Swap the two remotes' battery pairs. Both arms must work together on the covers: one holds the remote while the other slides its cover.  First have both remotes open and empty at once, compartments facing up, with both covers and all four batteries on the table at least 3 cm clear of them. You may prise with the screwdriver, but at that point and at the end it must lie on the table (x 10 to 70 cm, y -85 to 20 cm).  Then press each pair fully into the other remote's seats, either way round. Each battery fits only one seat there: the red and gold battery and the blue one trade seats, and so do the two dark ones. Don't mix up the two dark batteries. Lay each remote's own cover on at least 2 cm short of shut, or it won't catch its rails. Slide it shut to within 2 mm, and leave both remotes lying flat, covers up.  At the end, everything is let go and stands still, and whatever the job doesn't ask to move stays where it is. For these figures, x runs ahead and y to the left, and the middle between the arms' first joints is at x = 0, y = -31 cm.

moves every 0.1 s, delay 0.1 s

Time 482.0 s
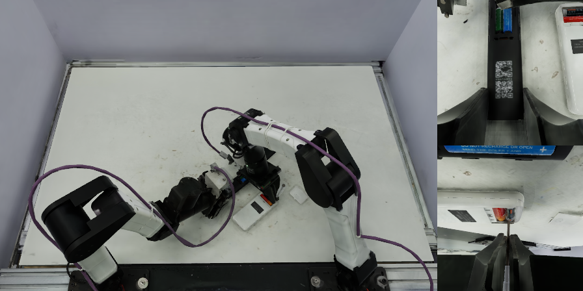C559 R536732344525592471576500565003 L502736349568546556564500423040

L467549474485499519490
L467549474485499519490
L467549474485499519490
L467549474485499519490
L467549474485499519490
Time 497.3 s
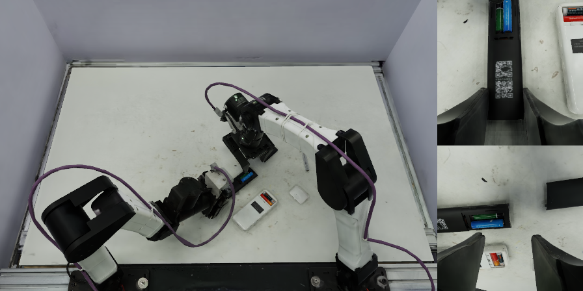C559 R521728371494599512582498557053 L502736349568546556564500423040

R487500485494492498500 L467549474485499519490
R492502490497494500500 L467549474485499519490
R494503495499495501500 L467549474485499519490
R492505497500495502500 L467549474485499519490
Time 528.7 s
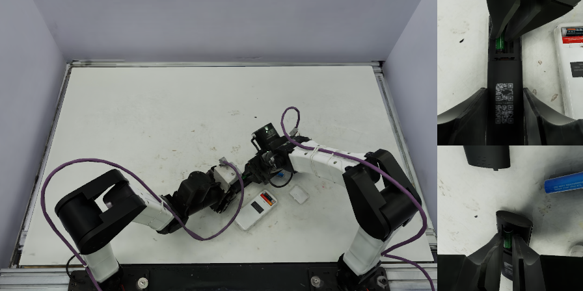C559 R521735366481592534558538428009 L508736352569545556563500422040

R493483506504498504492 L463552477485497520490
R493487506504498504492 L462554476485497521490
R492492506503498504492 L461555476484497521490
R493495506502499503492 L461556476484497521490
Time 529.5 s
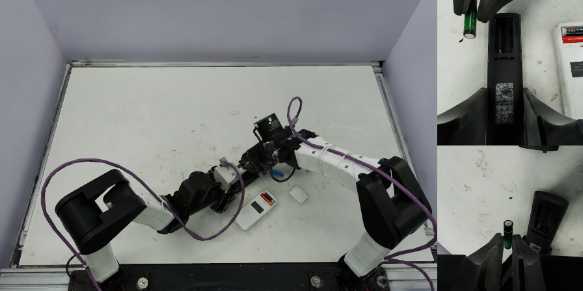C559 R517725370472587541556549433008 L508736352569546556563500422040

R510524491494501494492 L464551477486498519490
R510524491494501494492 L464551477486498519490
R509520492495501495492 L464551477486498519490
R507512495497501496492 L464551477486498519490
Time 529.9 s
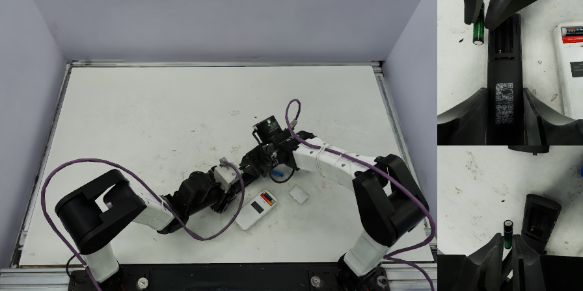C559 R518730368475590537557544431008 L508736352569546556563500422040

R505504498 L464551477486498519490
R504500500 L464551477486498519490
R503500500 L464551477486498519490
L464551477486498519490
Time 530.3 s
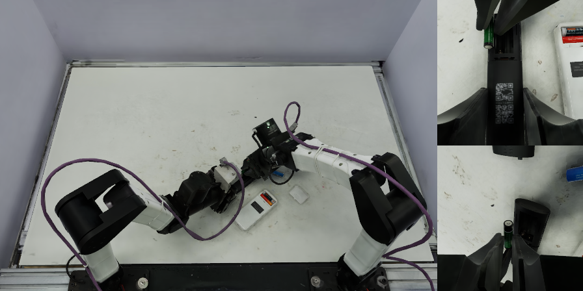C559 R519731367477590536558543430008 L508736352569546556563500422040

L464551477486498519490
L464551477486498519490
L464551477486498519490
R499498501 L464551477486498519490
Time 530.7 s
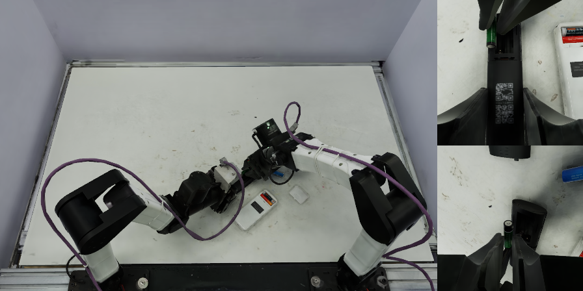C559 R519731367478591536558542430008 L508736352569546556563500422040

R507497504499494497492 L471539483489498515490
R516495507498488494492 L479526489493498510490
R515494508498489495492 L480525490493498509490
R517494510497484494492 L487514496497498505490
R518497506495480493492 L494502502500498501490
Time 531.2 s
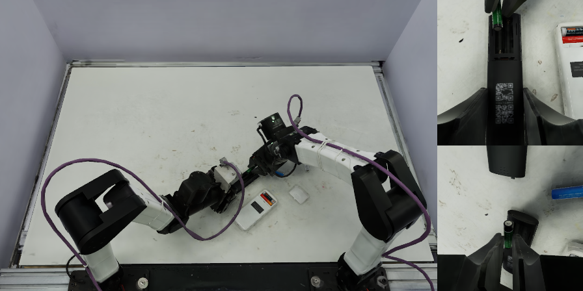C559 R525730370481592534566537434008 L508736352569546556563500422040

R513499504495482494492 L495501503501498500490
R518499504495480493492 L494502502
R520499502494477492492 L494502502
R524498506494474491492 L494502502500498501523
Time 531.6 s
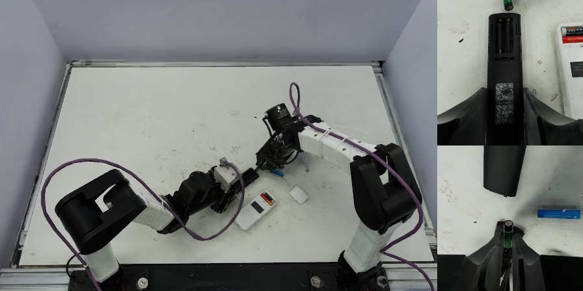C559 R532731372485595527579528445008 L508736352569546556563500422040

R528498509493473490492 L494502502500498501523
R529499506492472490492 L494502501500498501521
R529499505492471489492 L497503498
R530499504492471489492 L496493496
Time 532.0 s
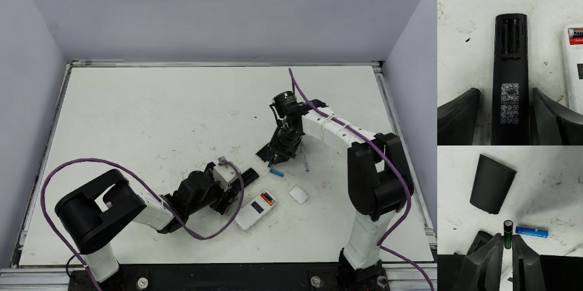C559 R541731377491598519592516464008 L507736353567546558565501424062

R532499504492471488492 L495483494
R528507504493476489492 L493473493
R525516503495480491492 L494464494
R516515500496487494492 L499454497503500496500
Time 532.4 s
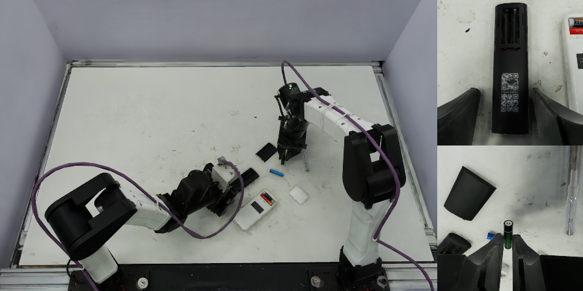C559 R548732379496599512599506484008 L504736351565552556565501424062

R509508500498492497492 L502449500504500494500
R504503500499496499492 L506456503505500493500
R501501500 L510462507506500492500
R501501500 L523469498506500490506
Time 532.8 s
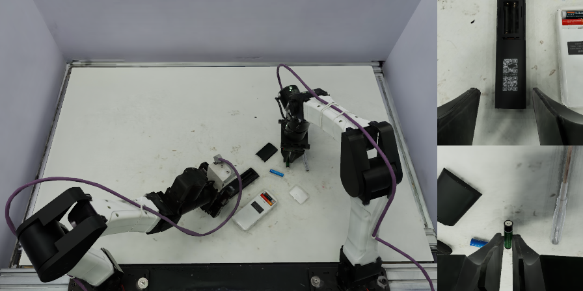C559 R551735379499600509600502493008 L500730348563556554565501424062

L534472488507500489506
L543471480507500487500
L546473476507499485507
L542473482506496484506
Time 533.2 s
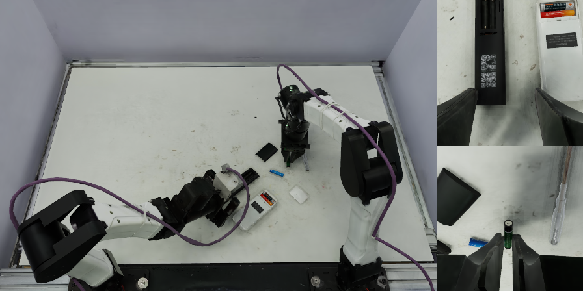C559 R551735379499600509600502493008 L506732339563557552561504421069

L539471489506495483500
L535472491505495484500
L531472495504495485500
L528476496503496485500
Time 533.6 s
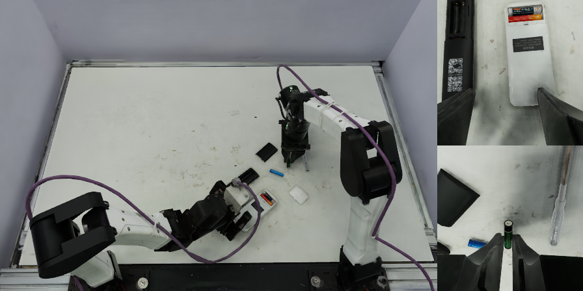C559 R551735379499600509600501493008 L512732334564554555563504422073

L526479498503497486500
L524481498502498486500
R499499501 L523483497502499487500
R499499501 L521485496502499489500
